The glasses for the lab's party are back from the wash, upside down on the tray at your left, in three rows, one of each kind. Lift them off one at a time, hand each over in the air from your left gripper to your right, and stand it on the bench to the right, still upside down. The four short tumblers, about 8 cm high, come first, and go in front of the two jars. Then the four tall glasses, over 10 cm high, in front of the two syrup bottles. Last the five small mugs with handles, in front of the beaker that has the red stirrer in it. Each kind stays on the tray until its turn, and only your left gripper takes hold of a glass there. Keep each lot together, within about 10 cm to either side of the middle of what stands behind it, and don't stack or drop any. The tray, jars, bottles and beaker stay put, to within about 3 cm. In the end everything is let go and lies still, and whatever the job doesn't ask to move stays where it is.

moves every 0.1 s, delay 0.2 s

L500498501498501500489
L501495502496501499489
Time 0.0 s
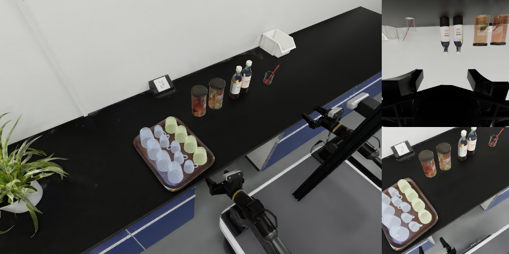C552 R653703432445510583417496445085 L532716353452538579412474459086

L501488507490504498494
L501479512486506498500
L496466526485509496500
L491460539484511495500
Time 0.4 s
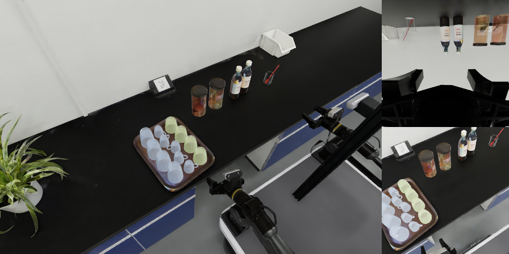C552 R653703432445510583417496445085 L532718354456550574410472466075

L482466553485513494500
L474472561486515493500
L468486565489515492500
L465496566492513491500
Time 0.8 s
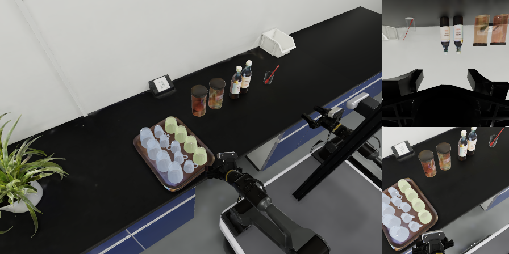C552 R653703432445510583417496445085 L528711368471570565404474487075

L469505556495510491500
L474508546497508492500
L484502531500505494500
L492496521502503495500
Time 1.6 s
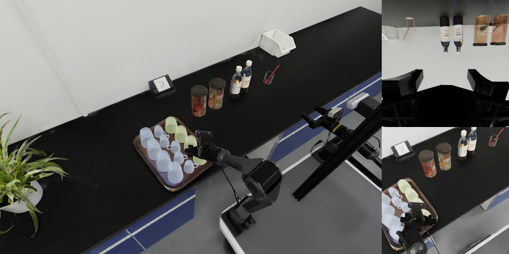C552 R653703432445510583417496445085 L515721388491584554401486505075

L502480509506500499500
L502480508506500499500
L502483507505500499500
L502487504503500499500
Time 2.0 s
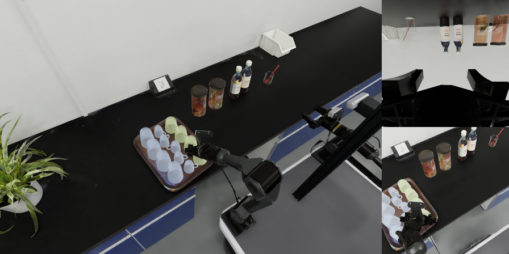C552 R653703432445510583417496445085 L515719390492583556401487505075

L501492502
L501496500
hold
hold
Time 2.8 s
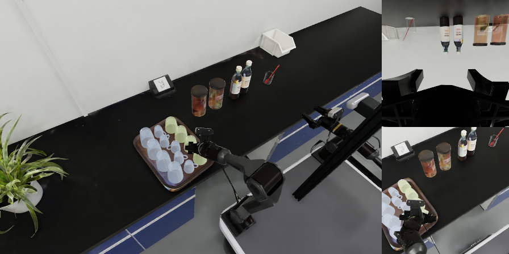C552 R653703432445510583417496445085 L515716390493581558401488504075

R497478501509499498500 L500535509491502493500
R495465502514498497500 L501539510490503492500
R487448502518495496500 L502530508493503494492
R480434502521492495500 L502521505495502497492
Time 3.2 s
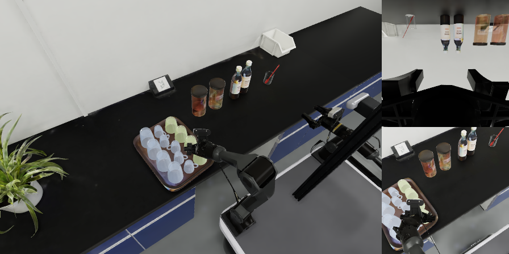C552 R653701432444507583417501444085 L514724393498586552400495506075

R467428503523488492500 L503511503497502499460
R457430503523486490500 L502505502499502500460
R444441504520482489500 L502499501500501501460
R435451504517480488500 L502496500501501502460
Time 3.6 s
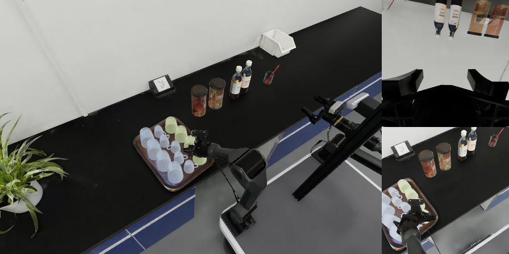C552 R644684433434497575426521436085 L514729394502587549400498507056

R433464502513479490500 L507484500503504504460
R450475500508482494500 L507485500503504504490
R446481497505480494500 L511477501505506506490
R438490495503477492500 L524466502506512509490
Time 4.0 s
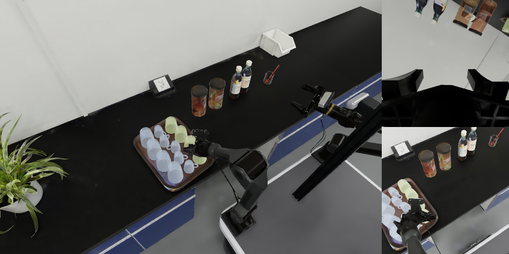C552 R625675434420499559446542427085 L514726394500586551400495508056

R429496494503475490500 L535454503508518512490
R429505490501473490500 L547447507508526515490
R430511487500473491500 L554445509507530517490
R434518484499474491500 L558447515505534519490
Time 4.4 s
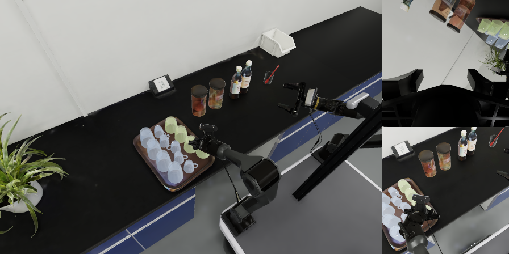C552 R604678433407511534476550417085 L524713395500582558404484523056

R438520482498475492500 L559447521505536520490
R444522481497477492500 L559453527504535520490
R449523481497478492500 L559458532503534519490
R460518484497482494500 L552469532502529516490
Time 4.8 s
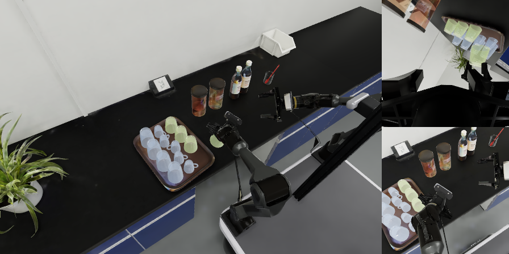C552 R583690427404527501513549414085 L545697399509580559427465558056

R468513488497486496500 L546479532501524514490
R477503494498492499500 L532489525501516511490
R483494499499497501500 L522492520501511508490
R489485504499501504500 L510494514502505505490
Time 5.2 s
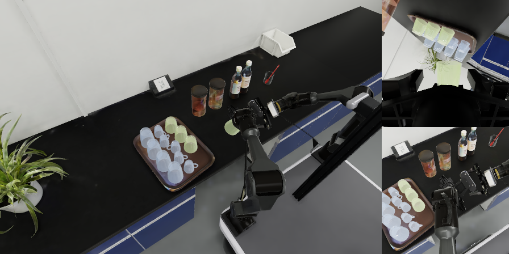C552 R572703420410538477539542418085 L562690406515583555454457578056

R491479507500504505500 L503494510503502503490
R493476508500505506500 L500494508504501502490
R493475509500505506500 L500493508504501502490
R493476510500506506500 L500493508505501502490
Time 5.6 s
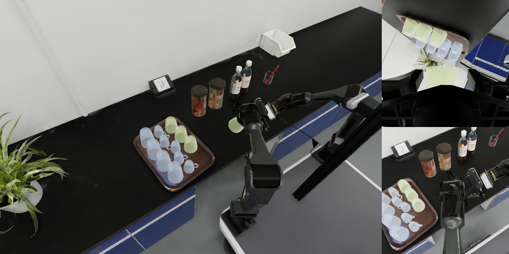C552 R571705419412539473543540419085 L564690407514584552458457580056

R493476510500506506500 L500493508505500502490
R494479509500505505500 L500494507504500501490
R496484507500504503500 L500495505504500501490
R498491505500503502500 L499497504
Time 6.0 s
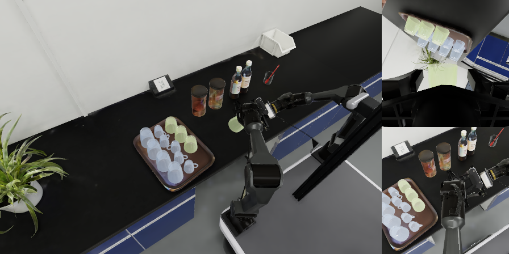C552 R569702420410536475539542418085 L564690408514583554459455580056

R500496503 L500498502
hold
hold
hold
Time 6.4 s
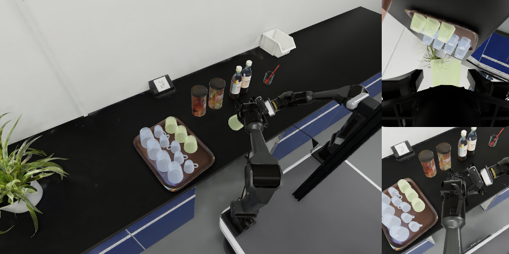C552 R569699421409534478536542417085 L564689409513582556460453579056

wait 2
R490500494501497500500
R480499489502495501500
R472499485502493502500
R470501483502492502500
R478502487501494501500
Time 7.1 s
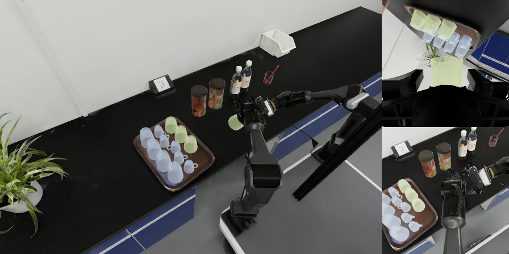C552 R564698419409533475539544419085 L564689409513582556460453579056

R485501490501496501500
R492500496501498501460
R496500498501499500460
R498499500500499500460
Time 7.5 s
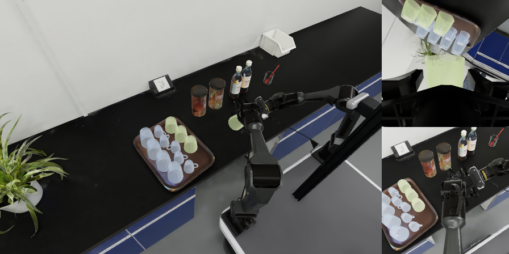C552 R558699415410533470543545422078 L564689409513582556460453579056

R499499499500499500460
R499500499500499500460
R498500499500499500460
R499500499 L500500500500500500527
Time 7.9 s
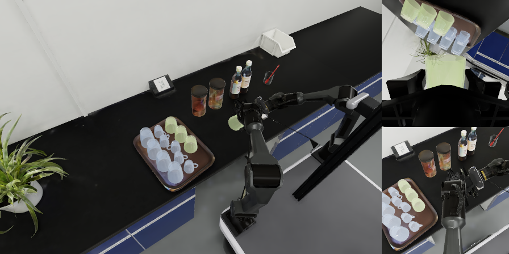C552 R558699415410533470543546422067 L564689409513582556459453579056

L500500500499500499527
R501501502499500500490 L501499499500500499522
R502498504499502500490 L500498497
R497500514497504499490 L498496495501499499500
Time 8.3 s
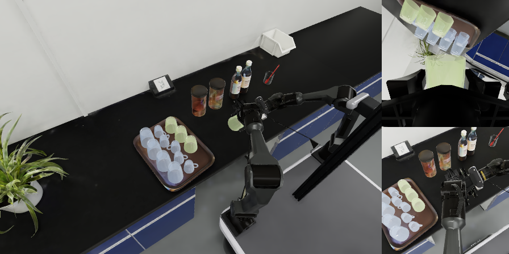C552 R558700415411534470544545422067 L564688409513581556459453578082

R492504524495507498490 L495495493501498499500
R479512540492510496490 L487500490500494497500
R469517550490513495490 L479507489499490494500
R463523557488515494490 L469517490497485491493
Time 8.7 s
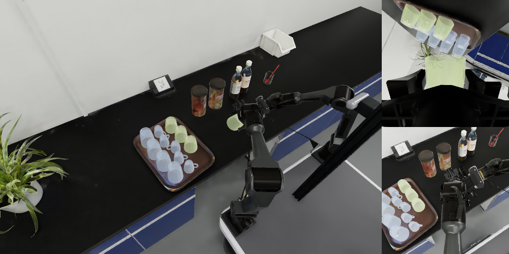C552 R555703420411535472541540418067 L563685408513579560458450576082

R461526559488516494490 L462524491496481489493
R462529560488516495490 L455533494494477487500
R464529560488516496490 L450538495493474485500
R471529555489515497490 L447541498493472484500
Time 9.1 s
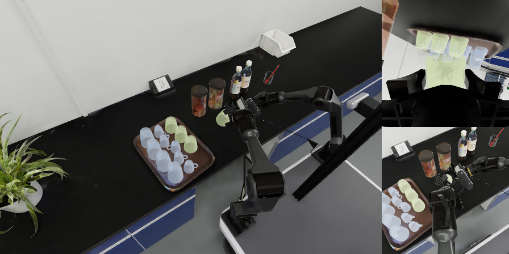C552 R541717438410540481530523407067 L551690405509579560440456566076

R476528551490515498490 L446545501493472483500
R484522540493512499490 L445546503493473483500
R488516531496509500490 L445546503494473484500
R493504521499505501490 L446544503495474484500
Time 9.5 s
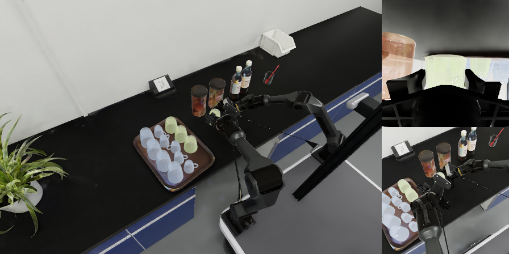C552 R533735452411544488516506402067 L533700407502581559416469545076

R496494515501503502490 L446542502496475485500
R498484511503502502504 L452540501496478486500
R500486509504502502500 L456535501497481488500
R501485509504502502518 L467528501498486490500
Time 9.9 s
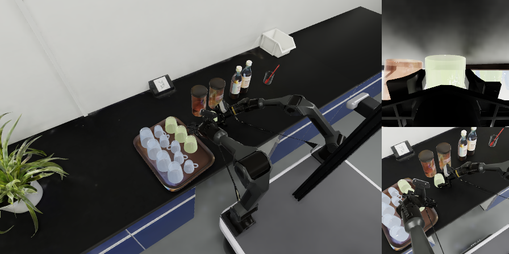C552 R531742455411545489513501401067 L513712409497583555403483520076

R501485509504501502518 L475524500498489491500
R505481509504502501511 L487517500498493493500
R509476510504503501500 L494512499499496494500
R517471511504504500500 L500507499499498495500
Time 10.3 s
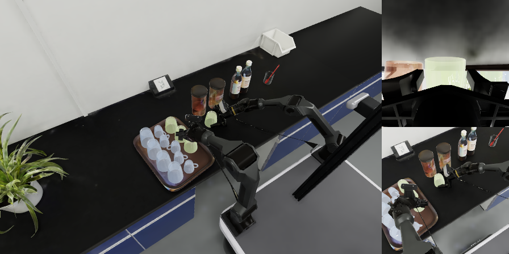C552 R531743455412545489513501401084 L503720410495585553401490506076

R523467512503504500500 L502504499499499496500
R524466512503504500500 L503504498499500497500
R522469512503504500500 L503503498499500497500
R515475508504503500500 L503503498499500497500
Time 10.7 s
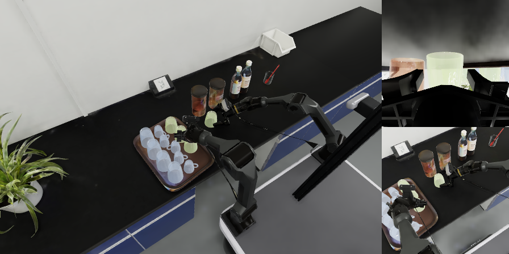C552 R536739456412547490511500401084 L502721410495585553400491504076

R509481506504502501500 L504504498499500496500
R506485505504501501500 L504503498499501497500
R505486506504501501500 L503503498499501497500
R504485506504502501500 L503501498
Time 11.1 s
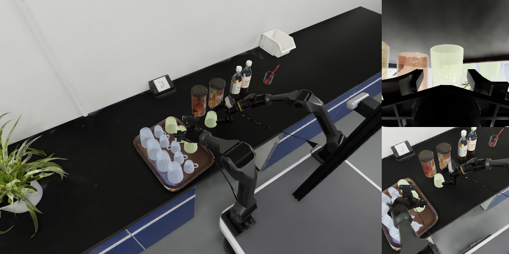C552 R539736457412547492509499400084 L502721410496585553400493503076

R504485506504502501500 L502501499
R503487506503501501500
R502492505
R501498503
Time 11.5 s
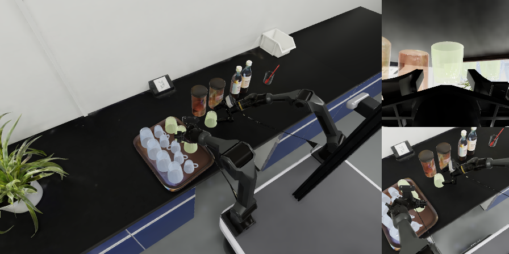C552 R540733457412547494508501400084 L502722410497585553400494504076

hold
hold
hold
R501498498501499500500 L500507503498500499500
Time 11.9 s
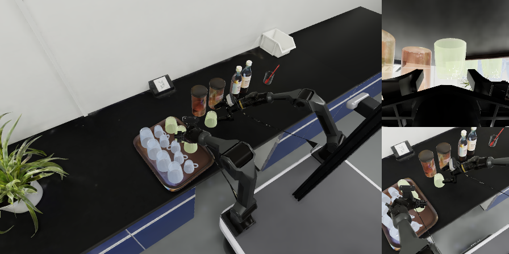C552 R540732458412547494507502400084 L502722410497585553400494504076

R502495496 L500514505497501498500
R505489490503497501500 L500519507496501498500
R507485486504496502500 L501521506496501498500
R511478478506494502500 L502516505497501498491
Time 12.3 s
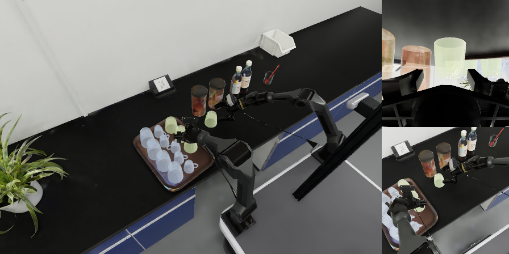C552 R541730458412547494508503400084 L502725411499586551400496504076

R514473471507492503500 L502510504498501499491
R518468463508490505500 L501504503499501500460
R521465458508488506500 L502500502500501501460
R524466454509487506500 L502495501501501502460
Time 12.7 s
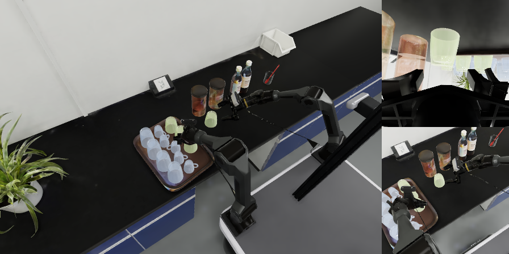C552 R547722452411546493515514402084 L502730412501588548400499505058

R526468453509487506500 L502490500502501502460
R528472452508488506500 L507478499503502504460
R530476453508488506500 L512466498505504506490
R528482456507489506500 L527454497506510509490
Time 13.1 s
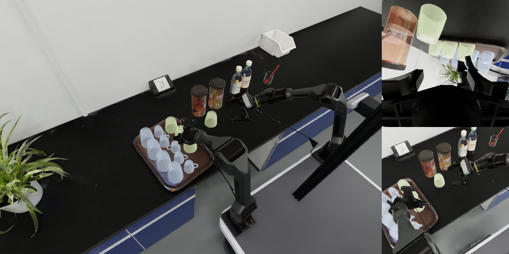C552 R555710440410542488525527407084 L502729412501588548400499505058

R526486460506490505500 L541449496506515511490
R521493466503491504500 L560452494504523513490
R517497471502493503500 L572456493503529514490
R510502479499494502500 L578459494502534516490
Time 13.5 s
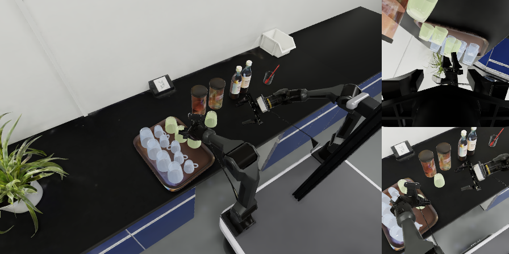C552 R566699426409537483533542416084 L514714411500584554402488519058

R506506484498496501500 L579460495502537518490
R501509490496497500500 L576460500504538519490
R498510493495498499500 L574458504505538520490
R496511494494498499500 L563459509507533518490
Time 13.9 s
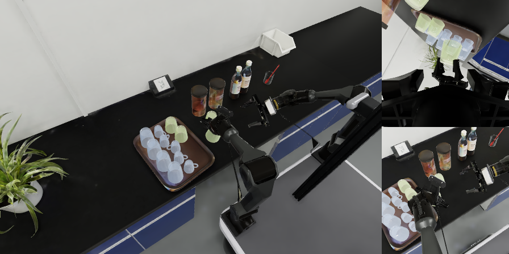C552 R570697422408535481535548419084 L541702407509584553422473557058

R496511494494499498500 L555461511508529517490
R496511494494499498500 L538471510508520512490
R496511495494499498500 L524478509507513509490
R497511496494499498500 L511486508505507506490
